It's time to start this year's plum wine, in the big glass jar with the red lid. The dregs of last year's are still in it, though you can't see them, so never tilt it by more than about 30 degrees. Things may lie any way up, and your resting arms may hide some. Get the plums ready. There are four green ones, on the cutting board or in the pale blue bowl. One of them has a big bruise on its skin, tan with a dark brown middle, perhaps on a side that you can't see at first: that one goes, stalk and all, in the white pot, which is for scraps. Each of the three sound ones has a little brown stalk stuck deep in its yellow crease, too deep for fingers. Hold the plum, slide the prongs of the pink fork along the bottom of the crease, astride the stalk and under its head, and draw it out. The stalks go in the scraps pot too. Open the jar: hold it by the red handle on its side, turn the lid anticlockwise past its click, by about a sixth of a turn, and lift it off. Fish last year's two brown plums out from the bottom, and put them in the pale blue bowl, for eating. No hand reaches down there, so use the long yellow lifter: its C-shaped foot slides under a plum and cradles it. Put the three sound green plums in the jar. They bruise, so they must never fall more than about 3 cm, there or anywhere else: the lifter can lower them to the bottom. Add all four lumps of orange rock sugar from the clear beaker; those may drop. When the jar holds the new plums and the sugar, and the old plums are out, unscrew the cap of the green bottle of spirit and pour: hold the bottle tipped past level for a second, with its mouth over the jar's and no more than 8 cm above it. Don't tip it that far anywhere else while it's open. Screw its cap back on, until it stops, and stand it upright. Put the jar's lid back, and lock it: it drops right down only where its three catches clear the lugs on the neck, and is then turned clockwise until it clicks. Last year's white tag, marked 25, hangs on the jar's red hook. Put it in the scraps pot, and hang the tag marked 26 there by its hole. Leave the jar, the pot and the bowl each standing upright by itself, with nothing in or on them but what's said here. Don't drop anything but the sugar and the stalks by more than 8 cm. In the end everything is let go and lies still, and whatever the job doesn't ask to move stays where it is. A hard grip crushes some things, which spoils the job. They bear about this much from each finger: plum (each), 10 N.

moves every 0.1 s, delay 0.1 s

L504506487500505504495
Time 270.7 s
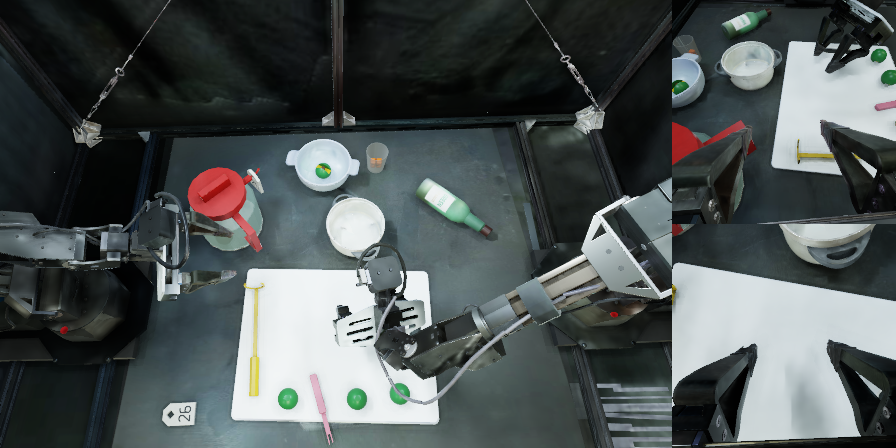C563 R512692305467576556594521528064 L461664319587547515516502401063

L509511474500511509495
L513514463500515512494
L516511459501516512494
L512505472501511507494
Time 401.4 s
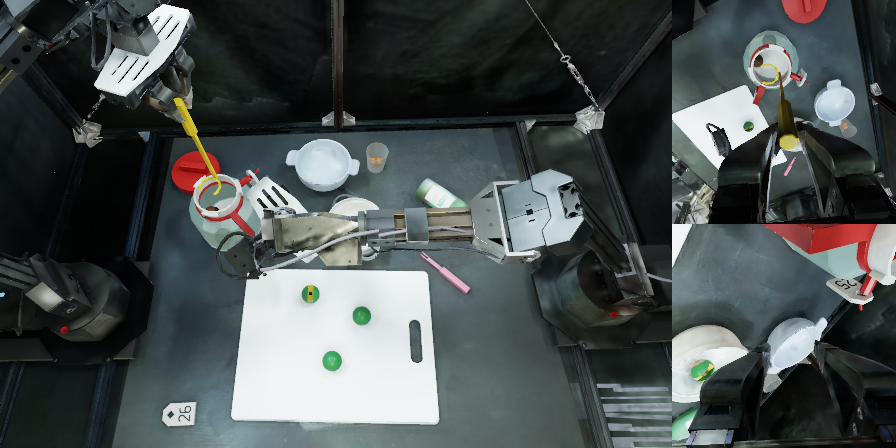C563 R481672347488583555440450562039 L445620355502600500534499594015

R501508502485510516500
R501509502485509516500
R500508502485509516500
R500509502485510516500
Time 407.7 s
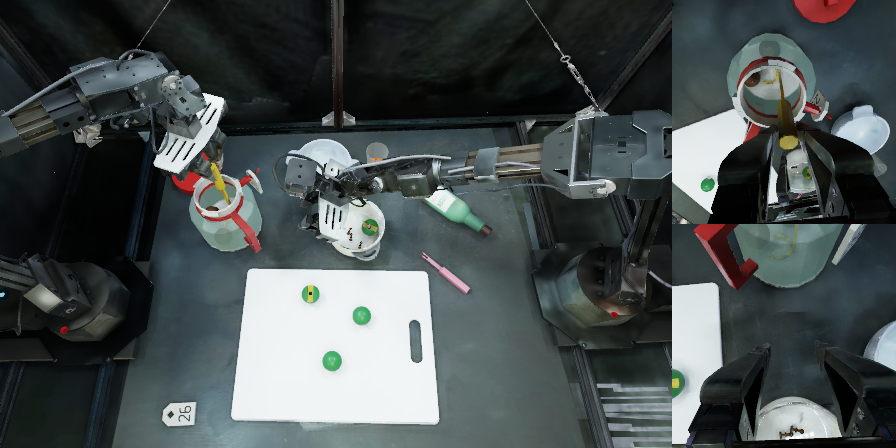C563 R484688349434575507509499600039 L446659354502600500533500594016

L497499493
L496498491
L495498489
L497498492
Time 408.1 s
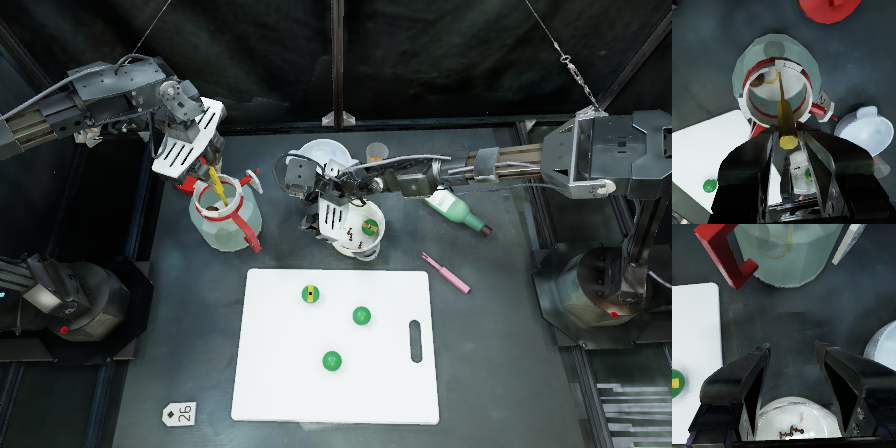C563 R484688349434575507509499600039 L446660352501600500533500594016

L497498493
L497498492
L497498492
L497498492
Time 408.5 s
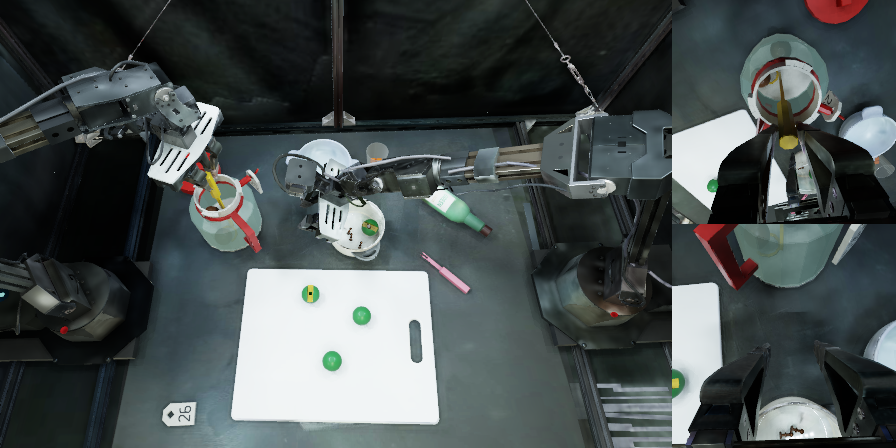C563 R484688349434575507509499600039 L445660350501600500533500594016

L496498492
L497498492
L498498494
L499498497
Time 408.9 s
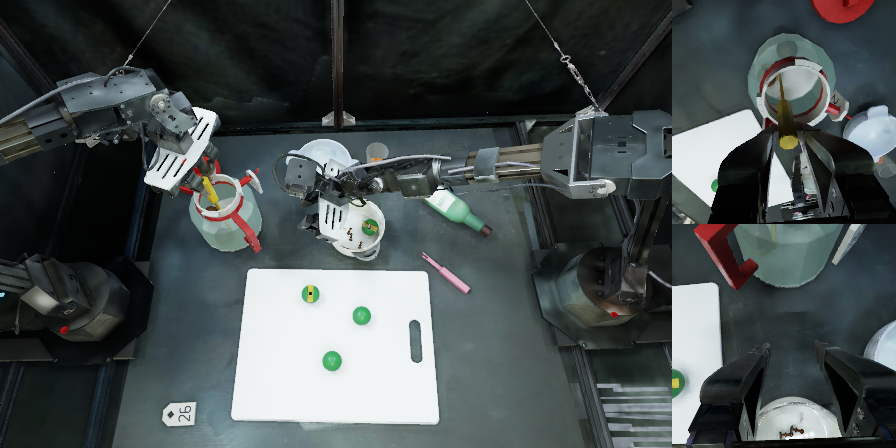C563 R484688349434575507509499600039 L444660347501600500533500594016

L499498499
L499498499
L499498499
L499498499
L500498499
hold
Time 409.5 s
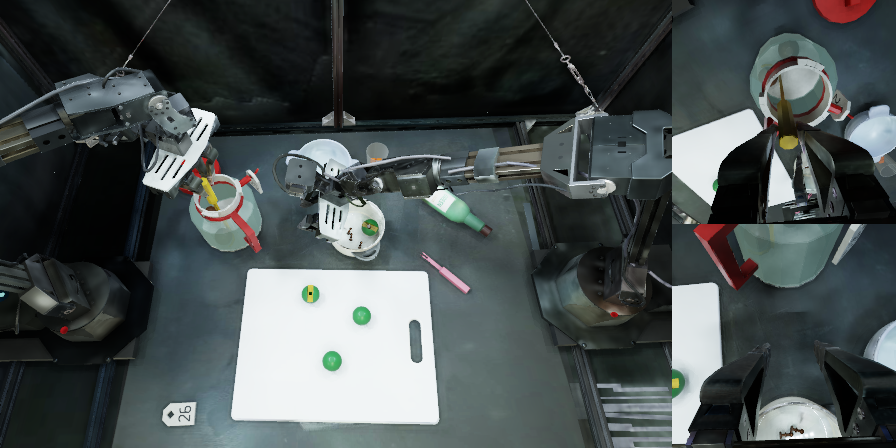C563 R484688349434575507509499600039 L444659347501600500533500594016

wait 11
R499502497 L500494500
R498503494500499500500 L500488501
R498502495 L501481501
R498501495 L502477501
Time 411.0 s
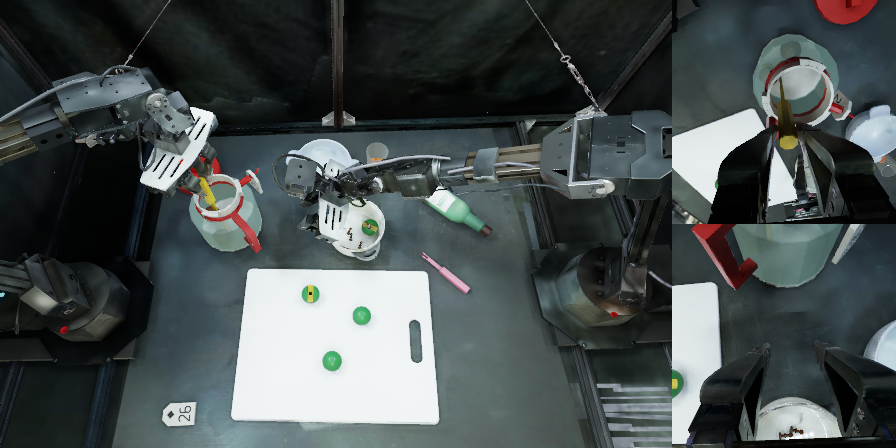C563 R484689349435575507509499600039 L443658346501600500534500594016

R498501495 L502471505
R499500496 L503465509
R499500496 L505464518
R499500496 L506466527
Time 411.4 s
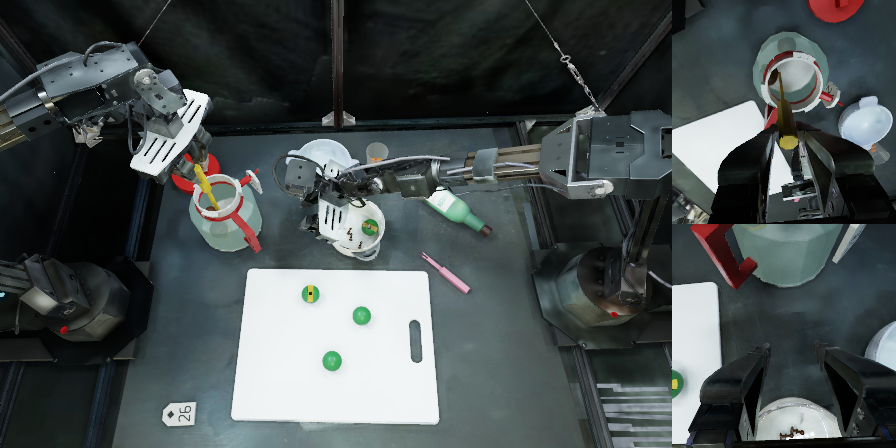C563 R484689349435575507509499600039 L444648348501600500534500594016

R499500497 L505477524
R499500497 L503474516
R500500499 L503468510
L502461506
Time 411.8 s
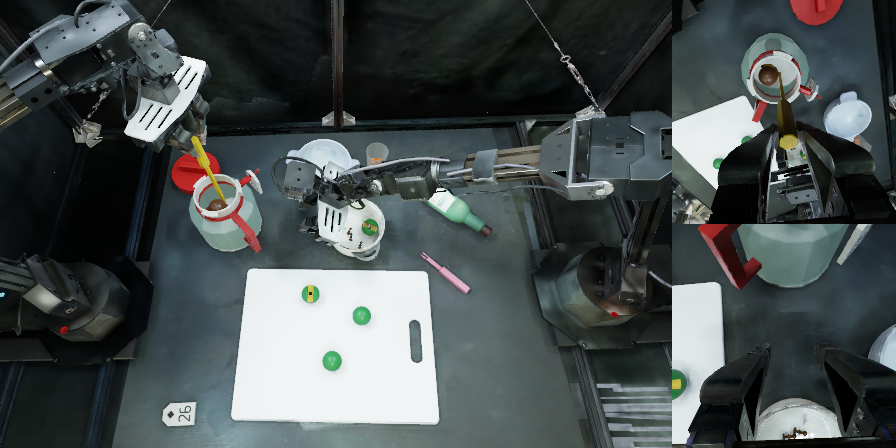C563 R484689348434575506508499600039 L445638354501600500533500594016

L501458505
L500463504
L506466505502503499490
L512468507503507499490
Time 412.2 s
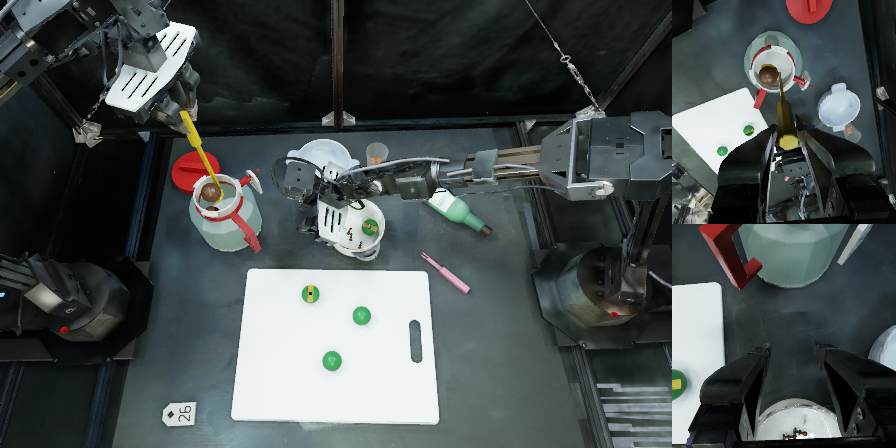C563 R484689348434575506508499600039 L445625354502600500534499594016

L524475512504512498490
L533483515505515497490
L530490514505512497490
L531496516504511497490
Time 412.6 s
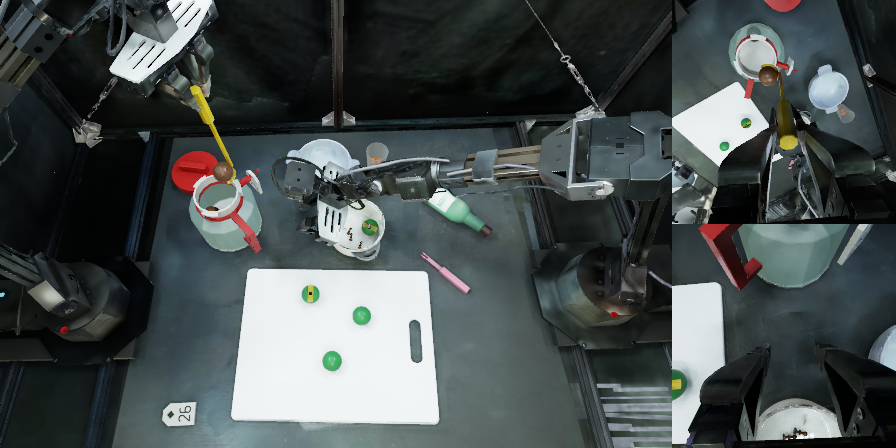C563 R484689348434575506508499600039 L453617359504600504546494589016

L534500518504512497490
L533502518504511497490
L534505518505510496490
L535509518505511496490
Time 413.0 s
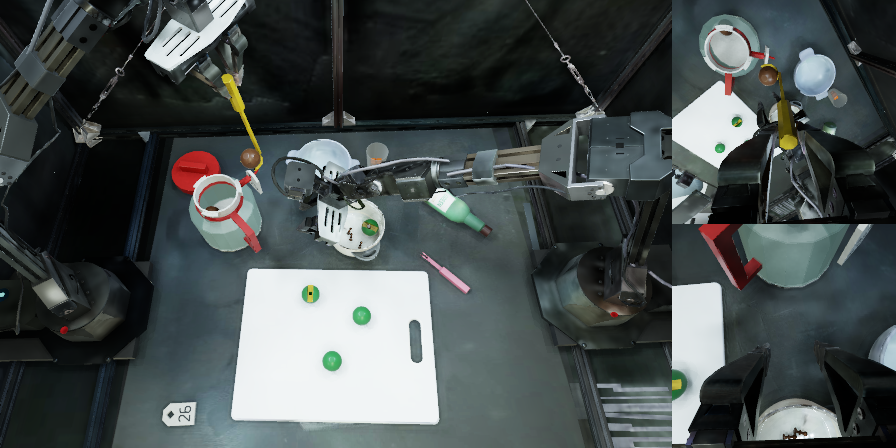C563 R484689348434575506509499600039 L464618364507599507557490581016

L532509517504510497490
L531511517504510497490
L532514518505510496490
L529514517505510496490
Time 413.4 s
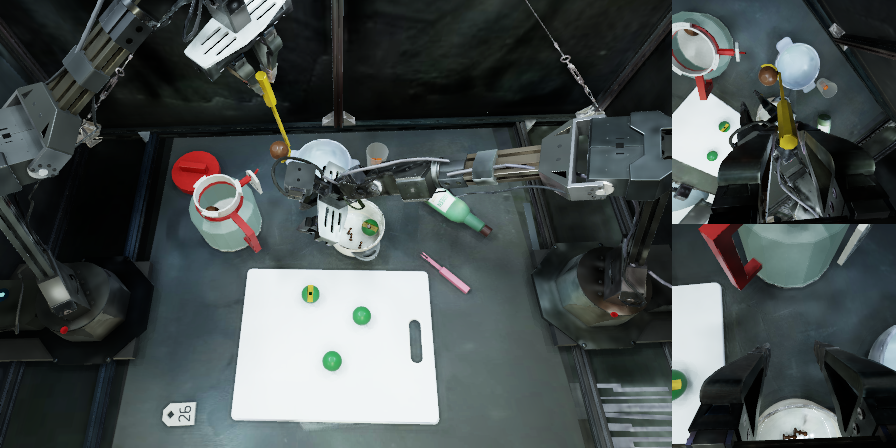C563 R484689348434575506509499600039 L475623371511599509567486573016

L528516516505510496490
L528520516505511496490
L526518515505511496490
L522523513504511496490
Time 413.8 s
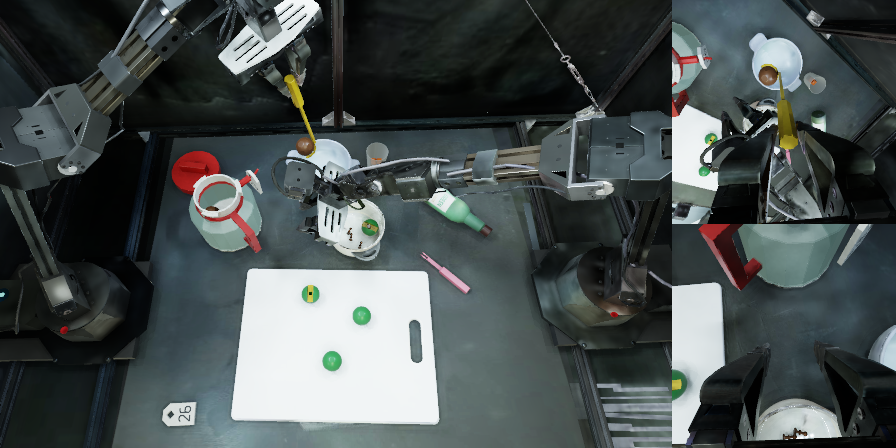C563 R484689348434575506509499600039 L485630377516598513575480564016

L520529511503511497490
L514526509503509498490
L511526509500505501490
L510528509497503503490
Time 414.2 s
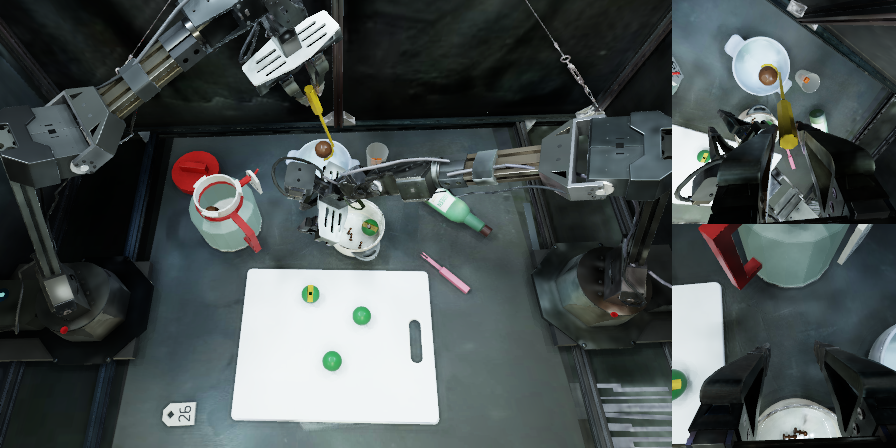C563 R484689348434575506509499600039 L491639380519597513581477554016

L505527506498502502490
L500518505501501498490
L490512501504500492490
L481504496507500487490
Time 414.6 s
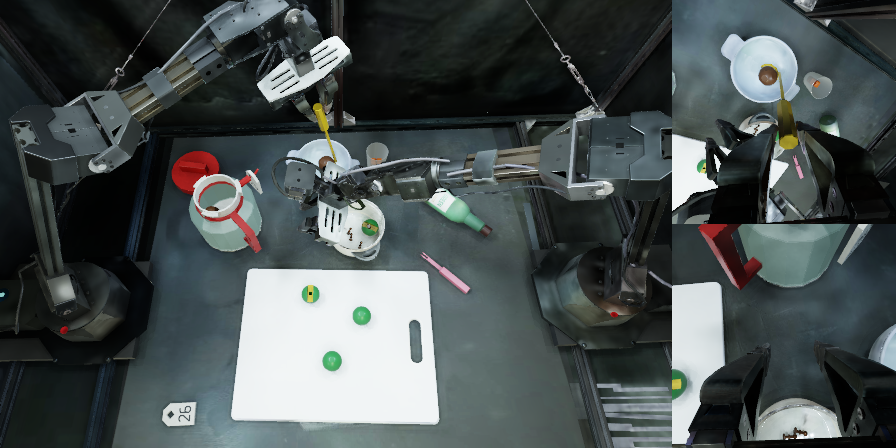C563 R484689348434575506509499600039 L493652381517598509583481553016

L477497494510500484490
L476498494510500484490
L477501492510500484490
L476501492510500483490
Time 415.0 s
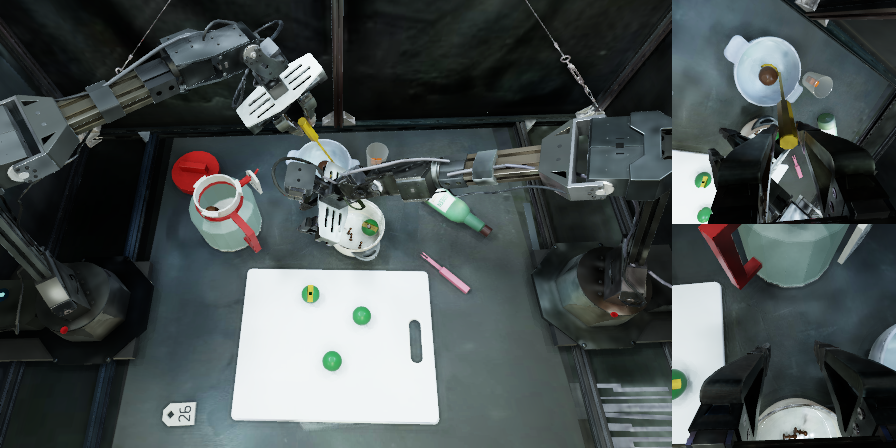C563 R484689348434575506509499600039 L487655377531593518579464550016

L477501492510500483490
L477501493510499483490
L478504493511499483490
L480505493511500483490
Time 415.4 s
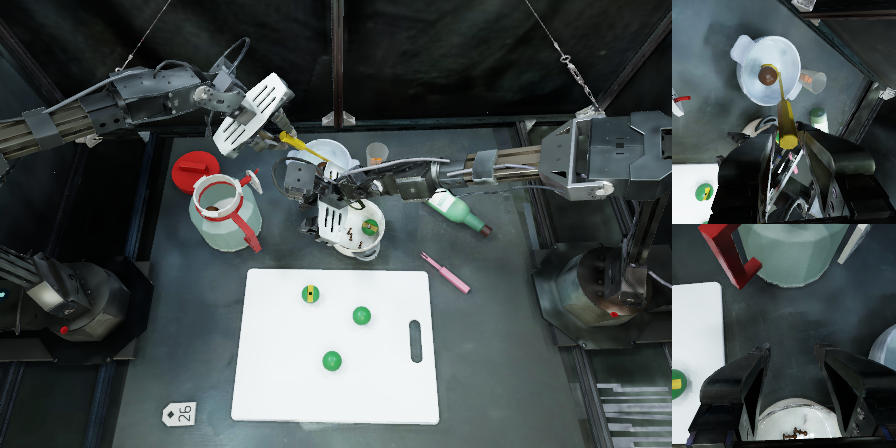C563 R484689348434575506509499600039 L479658373548583528570445545016

L486504497508500488490
L488503499506499490490
L489504499506499491490
L490503499506499491490
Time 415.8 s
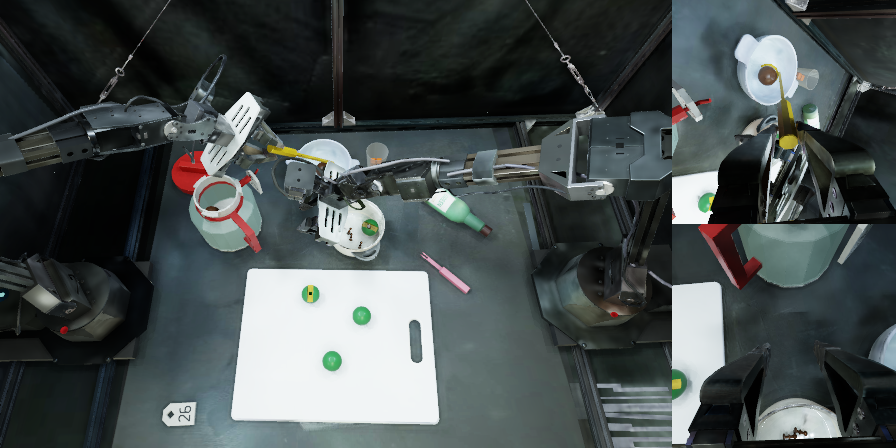C563 R484689348434575506509499600039 L475661370558574534562432540016

L491502500505499492490
L493501502504499495490
L493501502503499496490
L493501502503499496490
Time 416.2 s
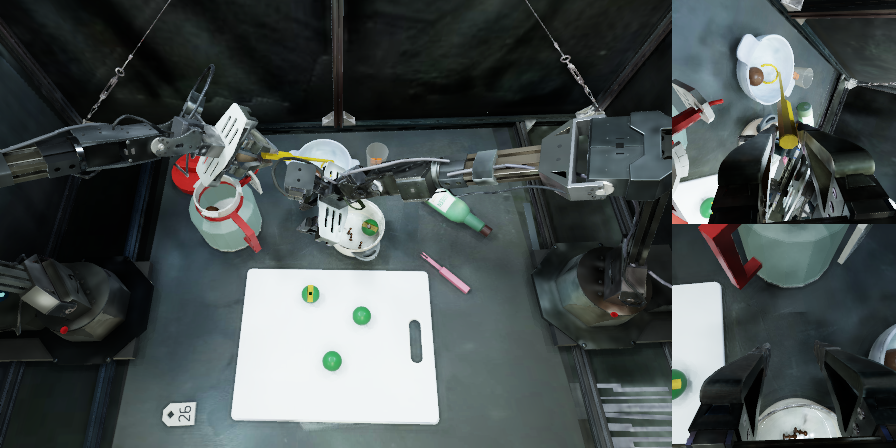C563 R484689348434575506509499600039 L473662368564567537557426536015

L492502502504499495490
L491503503504498495490
L494501503503498496490
L496500504501498498490
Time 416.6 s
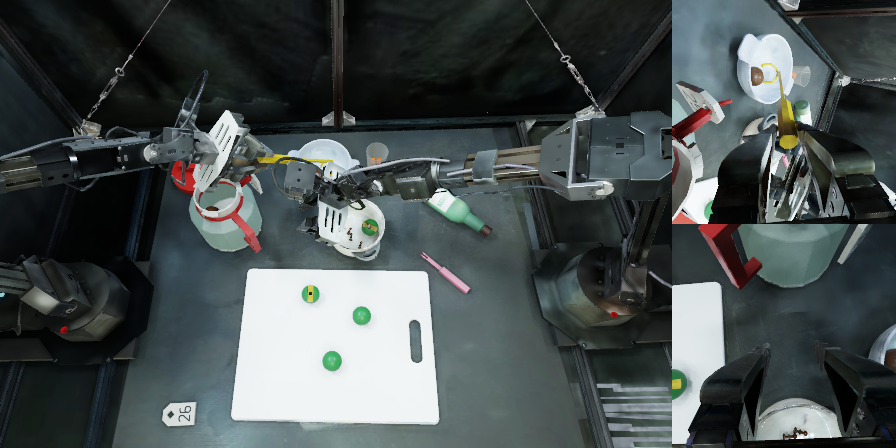C563 R484689348434575506509499600039 L471663367567563539553422533015

L497499505
L497498505
L497499505
L497500504
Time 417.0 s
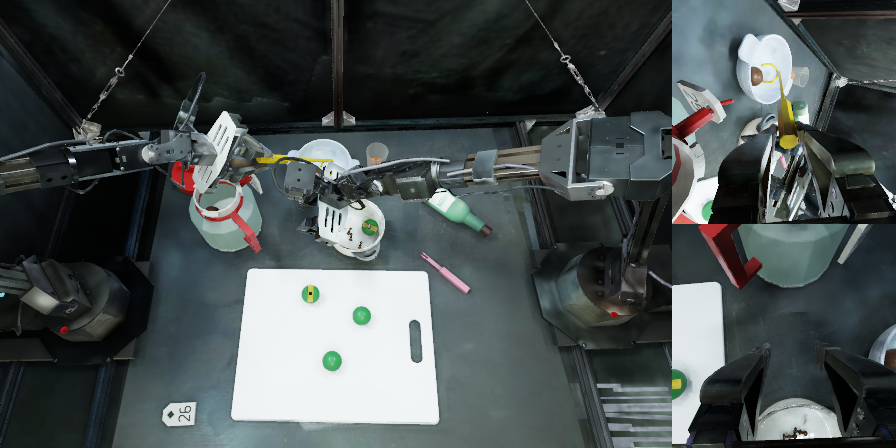C563 R484689348434575506509499600039 L471663367568562540552422534015

L498499504
L499500502
hold
hold
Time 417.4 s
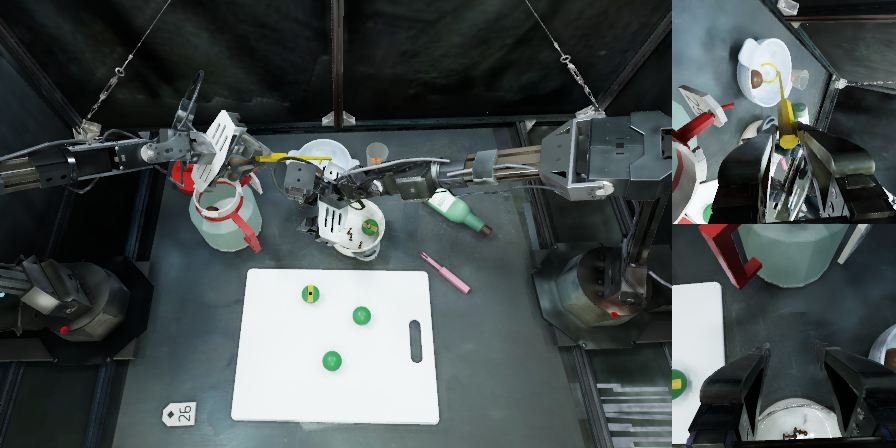C563 R484689348434575506509499600039 L470663368567562541552421534015

hold
L501493500499500502490
L501486499498500504490
L502471500497502508490
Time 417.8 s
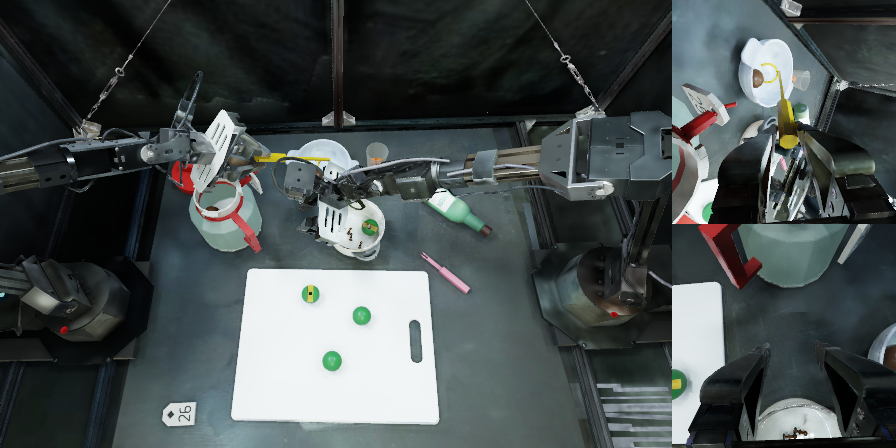C563 R484689348434575506509499600039 L469663368566564540552423536015

L502461501497504512490
L498451502498508515490
L493444501498511516490
L488442499498512516490
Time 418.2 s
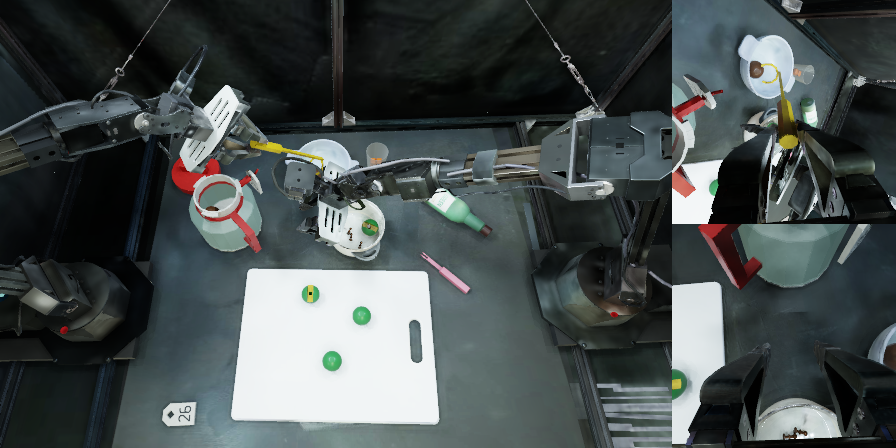C563 R484689348434575506509499600039 L469651367558575532566434536015

L484443497498513516490
L481449493498513516490
L478453491497513516490
L477459488497513517490
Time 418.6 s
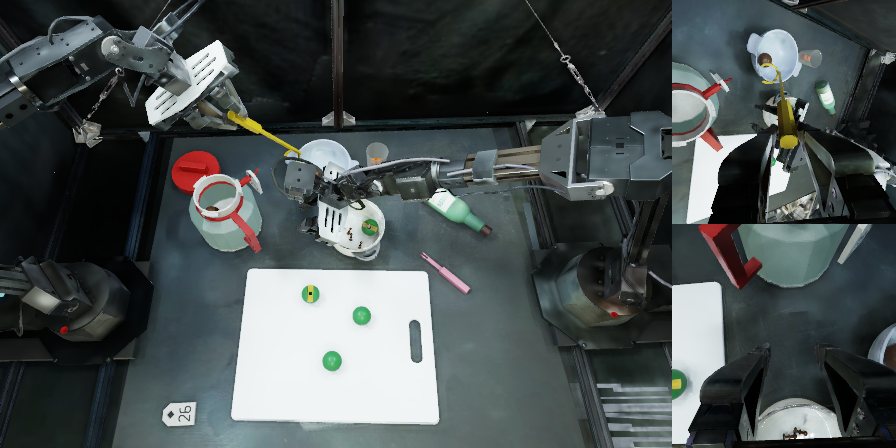C563 R484689348434575506509499600039 L463633365546586521583450526015

L476463487497514517490
L477470485497514517490
L477475485497513516490
L482484484497513517490
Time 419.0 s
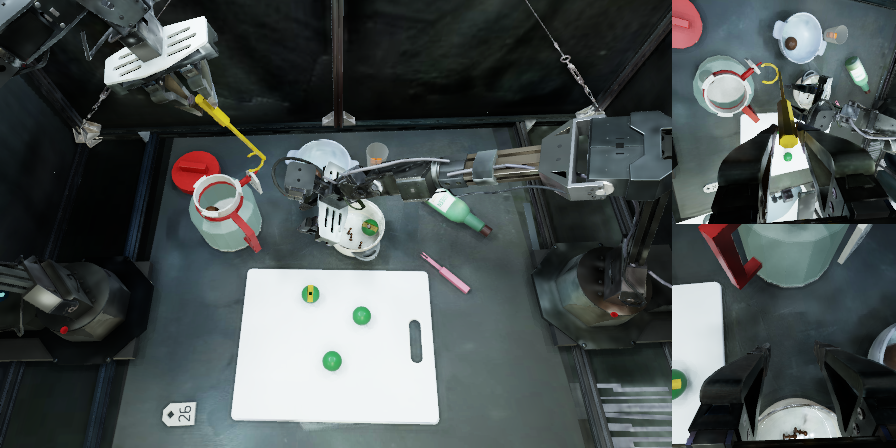C563 R484689348434575506509499600039 L454621360530595510594469513015

L485489483497514517490
L491499484497515517490
L494505486497514517490
L499518490498511513490
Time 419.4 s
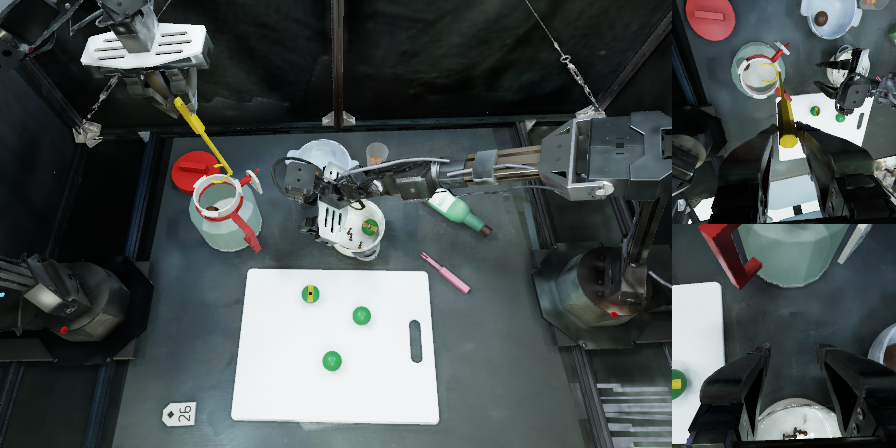C563 R484689348434575506509499600039 L449619354511599502599489496015

L502529493498508510490
L502539496499504506490
L501543498499502504490
L500528498
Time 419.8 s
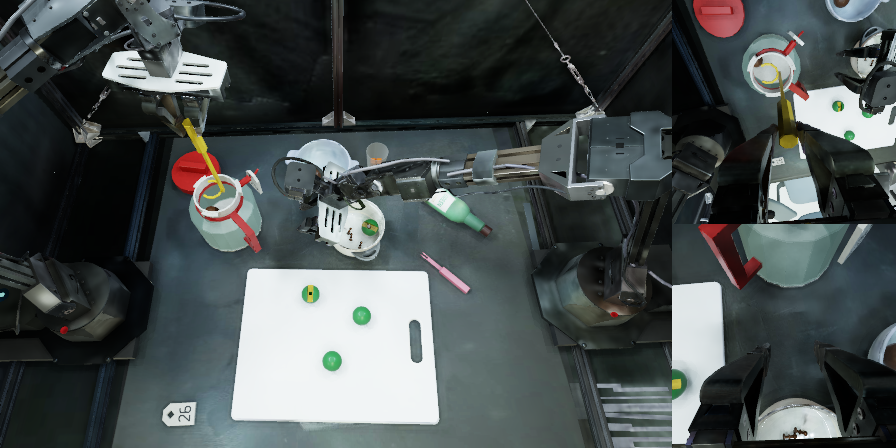C563 R484689348434575506509499600039 L449629353501600500599499488015

L500526498
L500532499
L500524498
L500524500
